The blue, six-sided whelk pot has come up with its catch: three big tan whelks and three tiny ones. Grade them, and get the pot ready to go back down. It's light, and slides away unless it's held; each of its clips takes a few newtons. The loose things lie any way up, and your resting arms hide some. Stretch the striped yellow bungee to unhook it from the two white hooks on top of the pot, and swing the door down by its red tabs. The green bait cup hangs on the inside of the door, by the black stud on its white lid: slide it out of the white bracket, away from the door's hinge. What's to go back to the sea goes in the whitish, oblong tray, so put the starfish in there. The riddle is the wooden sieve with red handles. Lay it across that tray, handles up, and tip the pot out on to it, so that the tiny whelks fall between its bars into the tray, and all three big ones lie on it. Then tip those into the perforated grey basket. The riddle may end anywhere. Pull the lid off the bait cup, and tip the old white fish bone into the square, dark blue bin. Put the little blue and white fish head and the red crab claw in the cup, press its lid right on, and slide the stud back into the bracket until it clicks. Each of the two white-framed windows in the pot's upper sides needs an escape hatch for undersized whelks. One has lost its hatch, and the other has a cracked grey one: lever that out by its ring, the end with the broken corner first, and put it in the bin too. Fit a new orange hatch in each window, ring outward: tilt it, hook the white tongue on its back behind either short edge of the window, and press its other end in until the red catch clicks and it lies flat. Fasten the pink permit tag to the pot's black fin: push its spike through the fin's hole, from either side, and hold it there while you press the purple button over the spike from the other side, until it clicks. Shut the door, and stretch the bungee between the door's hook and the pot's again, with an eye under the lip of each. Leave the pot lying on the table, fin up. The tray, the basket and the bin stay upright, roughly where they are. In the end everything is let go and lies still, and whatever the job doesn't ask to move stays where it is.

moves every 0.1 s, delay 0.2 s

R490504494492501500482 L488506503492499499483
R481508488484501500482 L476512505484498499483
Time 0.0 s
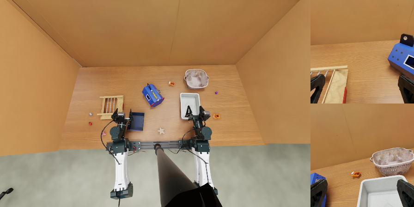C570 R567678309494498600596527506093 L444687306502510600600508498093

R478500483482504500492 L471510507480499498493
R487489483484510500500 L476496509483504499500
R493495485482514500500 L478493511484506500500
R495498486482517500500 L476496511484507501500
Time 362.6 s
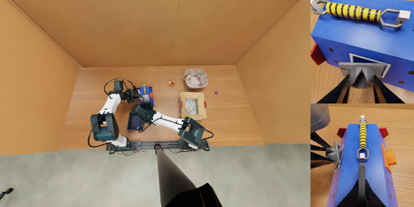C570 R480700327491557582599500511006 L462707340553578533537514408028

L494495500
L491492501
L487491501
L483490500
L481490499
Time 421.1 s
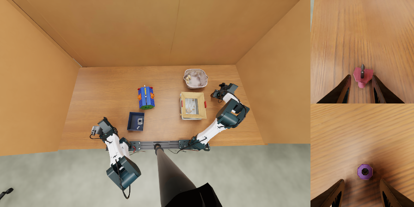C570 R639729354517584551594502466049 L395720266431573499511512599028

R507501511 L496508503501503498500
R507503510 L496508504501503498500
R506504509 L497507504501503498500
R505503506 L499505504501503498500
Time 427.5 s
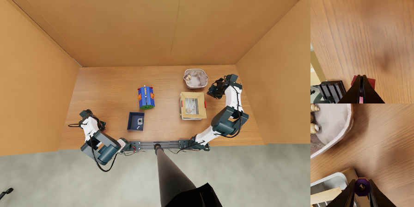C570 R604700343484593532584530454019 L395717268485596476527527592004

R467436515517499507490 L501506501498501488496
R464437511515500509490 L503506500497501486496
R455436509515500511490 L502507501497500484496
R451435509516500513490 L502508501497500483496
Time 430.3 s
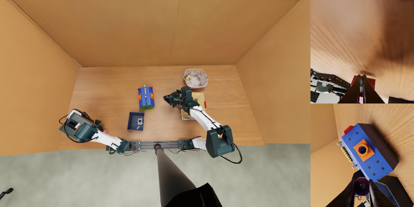C570 R512693329420547539521581446019 L395727270542584465536521591004

R466497491498500514490
R472492494500500512490
R475485496502499509490
R477480497503499507490
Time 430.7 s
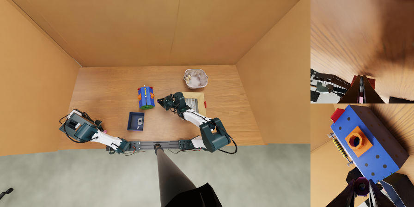C570 R501701326416539537511580441019 L395727270542584464536521591004

R478475499505498507490
R480473501507498507490
R482474501507498506490
R482472501508498506490
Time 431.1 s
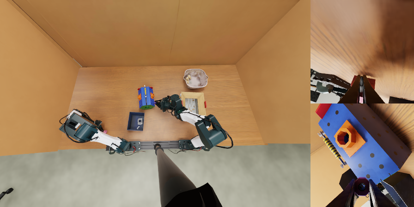C570 R498703325416539537509578438019 L395727270542584464536521591004

R482471501508497506490
R481470502508497506490
R483469502508497506490
R485466504509497507490
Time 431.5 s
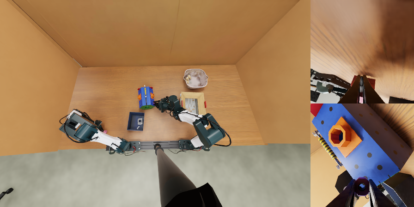C570 R495705324416540537509577437019 L395727270542584464536521591004

R486464505510497507490
R487464505510497507490
R487465505510496507490
R487465505510496507490
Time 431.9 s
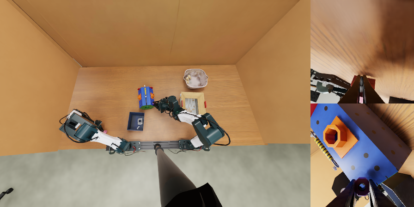C570 R494705324416540537509577437019 L395727270542584464536521591004

R489468504509496506490
R492474502507497505490
R495480499505497503490
R497487499503498502490
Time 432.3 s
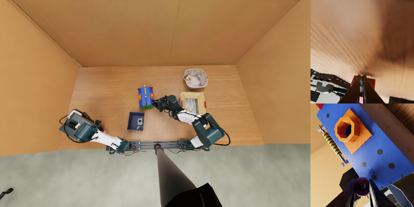C570 R492700325415535539507581442019 L395727270542584464536521591004

R498493499
hold
hold
hold
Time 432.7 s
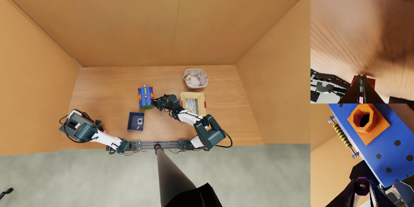C570 R491696325413532538506583444019 L395727270542584464536521591004

hold
L499500500500500500540
L500500500500500500540
L500500500500500500524
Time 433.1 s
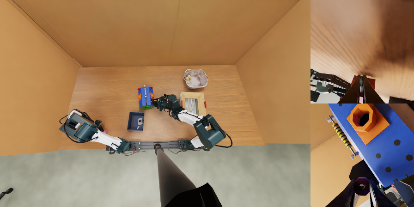C570 R491696325413532538506583444019 L395727270542584464536521591031

hold
hold
hold
hold
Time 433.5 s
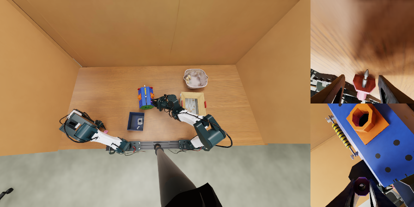C570 R491696325413532538506583444019 L395727270542583464536521591043

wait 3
L496488503
L493477505
L490470508502501504500
L487470511505502509500
L494469507508505514500
L498467506511508519500
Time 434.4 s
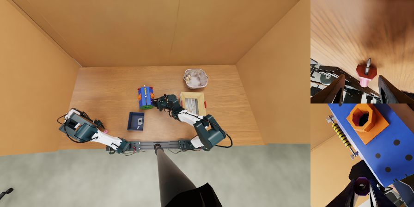C570 R491696325413532538506583444019 L395722270544582463537521591043

L504470503511510522500
L508476499510511521500
L508482496508511520500
L507484494508511520500
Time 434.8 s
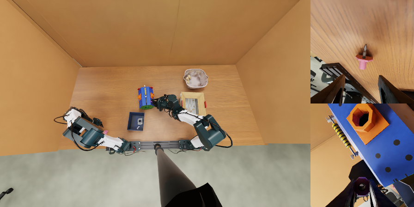C570 R491696325413532538506583444019 L397714272524593473539517591043

L507487494507511521500
L507490494507512521500
L507492495507512521500
L507493494507511521500
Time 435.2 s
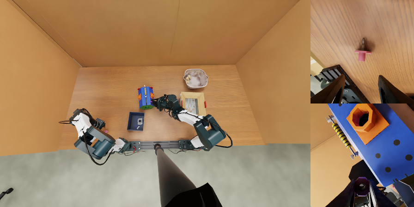C570 R491696325413532538506583444019 L401711271499599483546515588043

L507493494507511521500
L506494494506511521500
L501500495503508516500
L496504495501504510500
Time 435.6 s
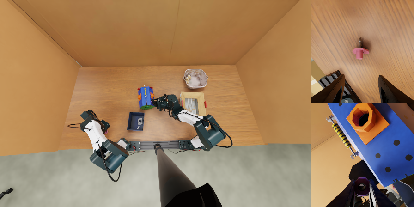C570 R491696325413532538506583444019 L404711270480598494551516584043

L493507496499502506500
L494506496499502505500
L494504497499502505500
L494504496499501504500
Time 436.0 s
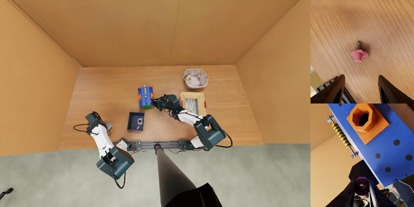C570 R491696325413532538506583444019 L404714270473596497553517583043

L493504496499501505500
L493504496499501504500
L495502495498500503500
L495499496498500503500
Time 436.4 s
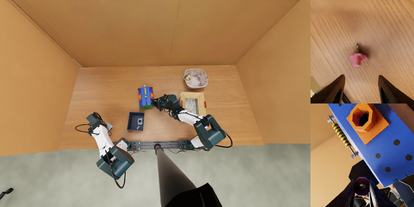C570 R491696325413532538506583444019 L404717270472596498554517582043

L495498496498500503500
L495498496498500503500
L495498496499500503500
L495498496499500503500
L496498497499500503500
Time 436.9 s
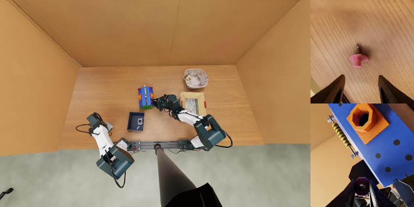C570 R491696325413532538506583444019 L403717270471596498554518582043

L497497499
L498497499
L499498500
hold
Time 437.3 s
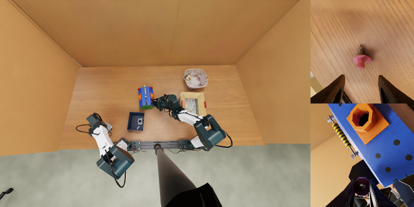C570 R491696325413532538506583444019 L402717269469595497554520582043

hold
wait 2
L499504500
L498507500
L497511499
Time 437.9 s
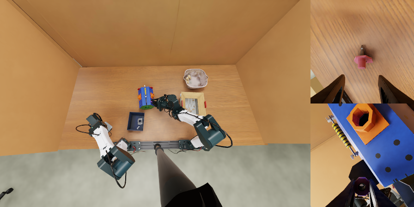C570 R491696325413532538506583444019 L402717269468595497554520582043

L498513498
L499513497498500497500
L500512497498500497500
L499512499
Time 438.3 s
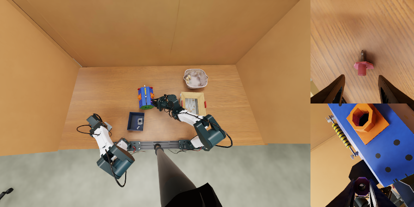C570 R491696325413532538506583444019 L400720269467594498553520582043

L500512499
L500512499
L501509499
L502506499
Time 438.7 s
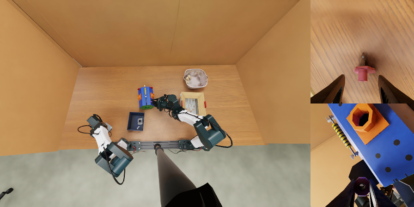C570 R491696325413532538506583444019 L399722269467594497553521582043

L503504499
L502504499
L502504500
L502504500
L502503500
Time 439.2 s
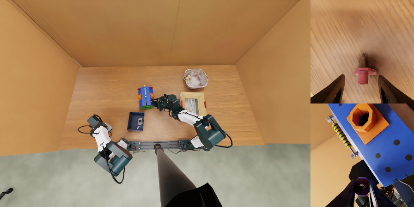C570 R491696325413532538506583444019 L399723268468595497553521582043

L502502501
L501501501
L502501501
hold
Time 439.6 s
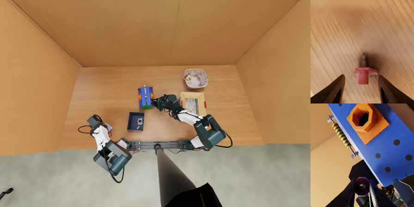C570 R491696325413532538506583444019 L400724268469595496553521582043

hold
hold
hold
L500500500500500500460
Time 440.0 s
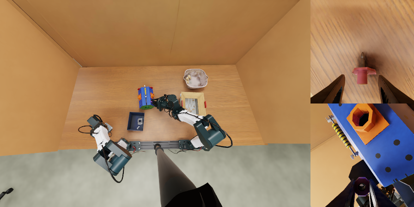C570 R491696325413532538506583444019 L400724268469595497554520582043

L500500500500500500460
L500500500500500500481
L500500500500500500489
L500500500500500500489
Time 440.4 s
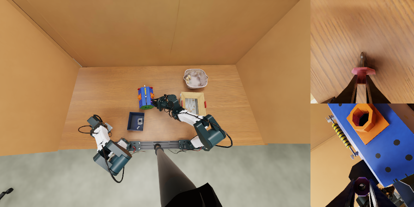C570 R491696325413532538506583444019 L400724268469595497554520582011

L500500500500500500489
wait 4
L502487501501501500490
L505473502501503500490
L508470510505510502490
L503471523510516506490
L507477527511521505490
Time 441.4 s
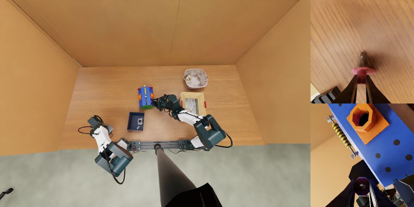C570 R491696325413532538506583444019 L403721266472596495556520581011

L513482525510524502490
L517484524510526502490
L520487523510527501490
L522491521509527500490
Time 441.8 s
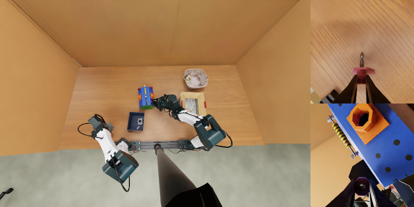C570 R491696325413532538506583444019 L406715274468594515573514567011

L524493520508528500490
L525493520508528500490
L525492520509528500490
L525492520509528500490
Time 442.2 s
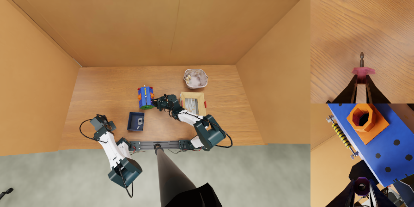C570 R491696325413532538506583444019 L411713280472591529586510550012

L525492520509528500490
L526492521509529500490
L526491522510529501490
L526490522511529501490
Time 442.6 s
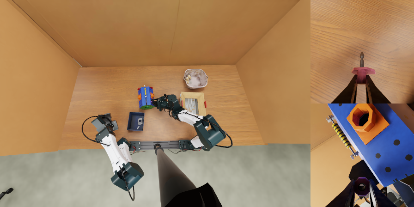C570 R491696325413532538506583444019 L418711285482589542596506528012

L525489522511529501490
L526489522511529501490
L527489522511529501490
L527490521511529500490
